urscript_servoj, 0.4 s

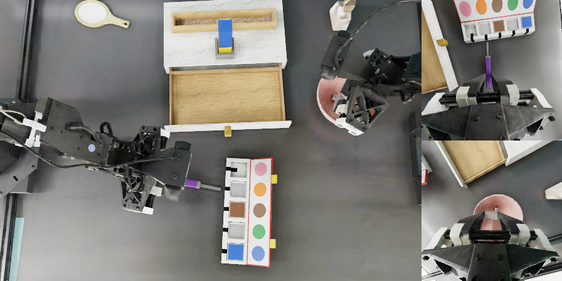R joints -24 -14 59 1 27 -2, 104 -232 54, 12 28 -95, 92 -40 0, 31. L joints -9 6 44 1 15 0, -56 99 32, -6 -41 -91, -99 16 0, 14. Camera -164 -9 804, 23 4 -97, 3 -100 -4
servoj([-0.4220, -0.2442, 1.0323, 0.0253, 0.4723, -0.0333]) # right
rq_move(135) # right
servoj([-0.1564, 0.1074, 0.7633, 0.0172, 0.2687, -0.0055]) # left
rq_move(203) # left

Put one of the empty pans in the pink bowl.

servoj([-0.4247, -0.2415, 1.0374, 0.0265, 0.4701, -0.0350]) # right
rq_move(167) # right
rq_move(255) # left
